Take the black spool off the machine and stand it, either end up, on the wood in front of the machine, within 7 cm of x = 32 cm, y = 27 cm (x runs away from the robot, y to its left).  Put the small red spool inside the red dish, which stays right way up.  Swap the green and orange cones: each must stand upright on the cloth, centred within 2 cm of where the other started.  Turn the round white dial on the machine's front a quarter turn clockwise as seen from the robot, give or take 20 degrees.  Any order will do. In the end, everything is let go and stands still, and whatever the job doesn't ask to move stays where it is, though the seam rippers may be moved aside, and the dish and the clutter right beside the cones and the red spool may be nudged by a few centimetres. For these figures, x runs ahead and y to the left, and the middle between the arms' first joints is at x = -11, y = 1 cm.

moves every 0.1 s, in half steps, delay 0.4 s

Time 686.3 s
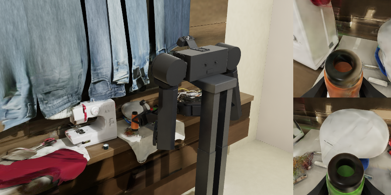C521 R516703726421535551554500584039e628677692 L484705700419535548551499586039e514688606

R513492511e508498495 L423478542501502509490
R510492508 L426484543
R508494507 L426486539
R504492506 L422486537
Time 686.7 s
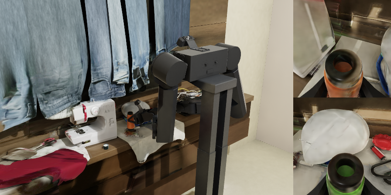C521 R523703732423535554558500582039e634675693 L475709707418538543545498589039e513685617

R504492506 L420486537
R503492503 L429490531e451466539
R501496503 L437494526e456468537
L454496519497500509490
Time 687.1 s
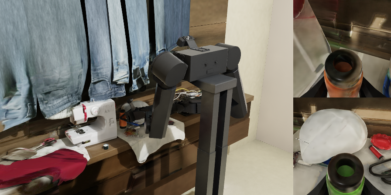C521 R524703733423535554558500582039e635675692 L462708715418536544547499588039e504681624

L475506514
L488514510
L492514510
L496508518
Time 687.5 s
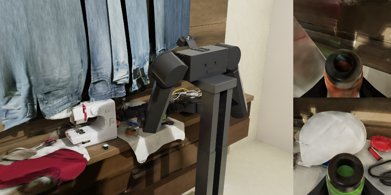C521 R524701733423534555558499581039e635675692 L450709720417535543546499589039e498676629

L495502519
L495502513e488486515
L498502506e488490508
L502500507
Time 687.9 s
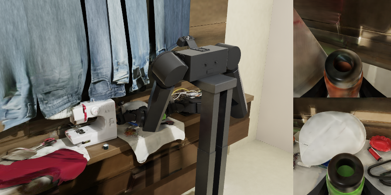C521 R524701733423533555558499581039e635675692 L448714719416534543546502589039e497675631

hold
hold
L499498502497502501519
L497500501500502500519
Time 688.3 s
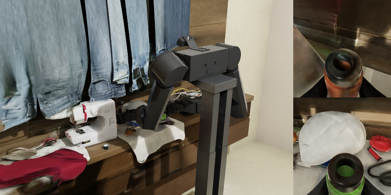C521 R524701733423533555558499581039e635675692 L448714721416534543545499589039e496674633

L497496501501500503514
L496496500
hold
L500496504
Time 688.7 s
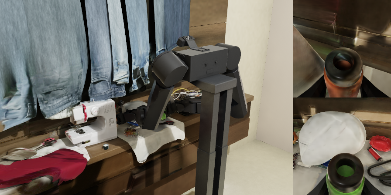C521 R524701733423533555558499581039e635675692 L448715722417535543546500589043e496674633

L500494504
L500494504
L500494504
L517492495
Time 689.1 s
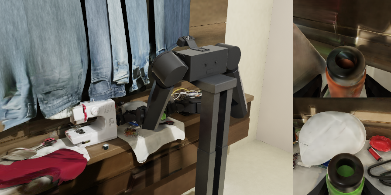C521 R524701733423533555558499581039e635675692 L448715721416534543546501589056e496674633

L531490486
L550490480
L557502472
L567500463
L575488458
R484502486 L601482452e523528449
R466504470 L618478446e530528449
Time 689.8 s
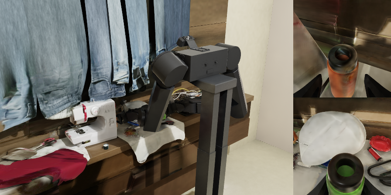C521 R524701733423533555558499581039e635675692 L452712720416534542545500589056e498675631

R432506441497496501490 L609468436503516499500
R404510413495490502490 L597462423503522497500
R389508408496490505490 L516454412502538501500
R391504415499492504490 L454452417503554499500e377482331
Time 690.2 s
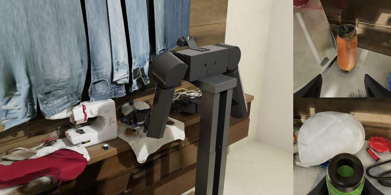C521 R524701733424533556559497581039e634675691 L468710710415534540543502590056e502681622

R393510415497492501490 L403450406505554504500e364454309
R392510417497492501490e401526457 L398462400503548499500
R399508443498494499490e406518467 L421470419502542501500
R406508467 L427474432503534503500
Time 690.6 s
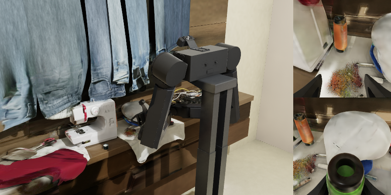C521 R509703719422533553556498583039e621682686 L480703698428536559564501577056e495682604

R416504501 L453492453502522501500
R421504518 L470504461497512501500
R426502528 L489506479498506499500
R429502531 L494506487
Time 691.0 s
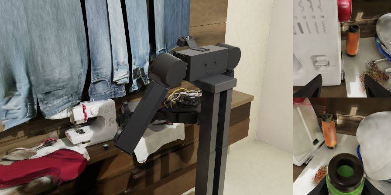C521 R492705707421534551554500584039e606686679 L464698683451536579585500553056e471670574

R429502536 L499508491
R430502538 L499508491
R437504532 L499506491
R445508527 L499506491
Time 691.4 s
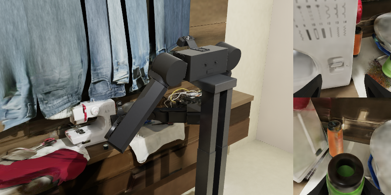C521 R478706709420534550552498585039e592685681 L457696678461534586591500541056e464661565

R464518517 L501506492
R478524509e473484516 L500504496
R489526502e482488515
R488522498
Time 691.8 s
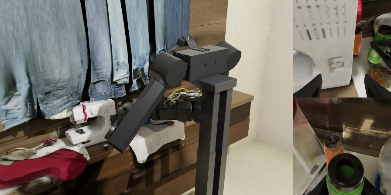C521 R466706716420533550552498585039e579681686 L457696678461534586591500541056e464661565

R491522497
R491524497
R488512493
R486502491
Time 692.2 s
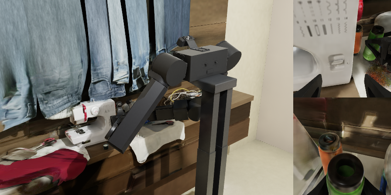C521 R462711720421534551553499585039e574678688 L457697677461535585591500541056e465661564

R490502492
R491502490
R490500492
R490502492
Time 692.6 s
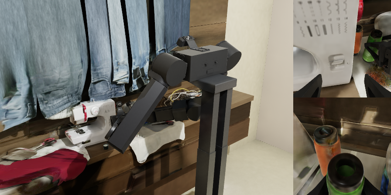C521 R462714720421533551553498585039e573678688 L457697677461535585591500541056e465661564

R493500491
R496500492
R498500495
hold
hold
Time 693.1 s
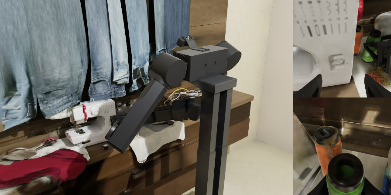C521 R461714720421533551553498585039e572678688 L457697677461535585591500541056e465661564

hold
hold
hold
R500500500500500500520
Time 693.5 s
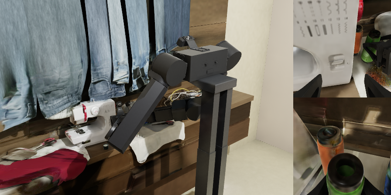C521 R461714720420534550553498585039e572678688 L457697677461535585591500541056e465661564

R500500500500500500520
R500500500499500502514
hold
hold
R500498504
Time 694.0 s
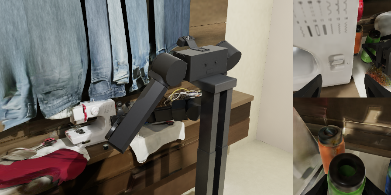C521 R460714719420534550553498585043e572678688 L457697677461535585591500541056e465661564

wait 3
R518498492
R535494481
R546488472
R557492479
R571482475
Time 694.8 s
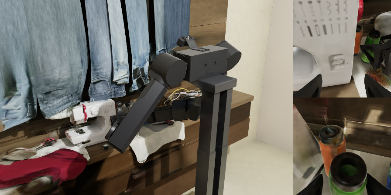C521 R460714719420534550553499585057e573678687 L457697677461535585591500541056e465661564

R577470465
R598458453
R614454451
R630458495502496501479
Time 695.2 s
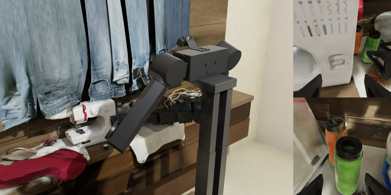C521 R466713714420535550553501585057e579681685 L457697677461535585591500541056e465661564

R632464536501496498479
R631472585503498499490
R622474607503500499500
R619480617504502495500
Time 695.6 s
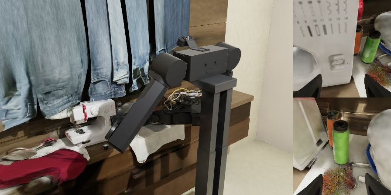C521 R484709706421535550554500584057e597686681 L457697677461535585591500541056e465661564

R616488612502500494500
R598494620499496487500
R583500633496494482500
R554504648498490478500
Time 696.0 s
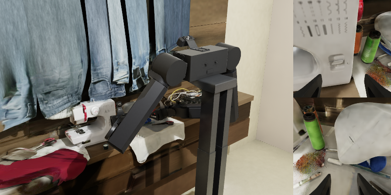C521 R510706719420539546551501586035e624679691 L457697677461535585591500541056e465661564

R539508666498490471500
R522520660497490469500e459448583
R511532647495490468500e439456573
R493546611495496475500
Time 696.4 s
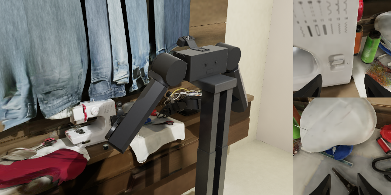C521 R525707734420547539546504589035e638668701 L457697677461535585591500541056e465661564

R471552579494496481500
R462550527494492487500
R477542517498498489500
R497520514500500494500
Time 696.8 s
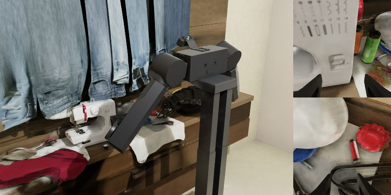C521 R528710765428564527535499594036e629657718 L457697677461535585591500541056e465661564

R507510511
R502498505
R499496504
R499496504
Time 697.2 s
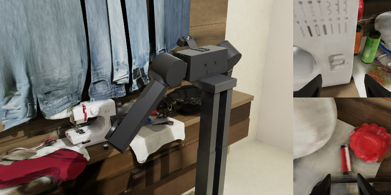C521 R522718771432570522531500595036e616655724 L457697677461535585591500541056e465661564

R499496504
hold
hold
hold
hold
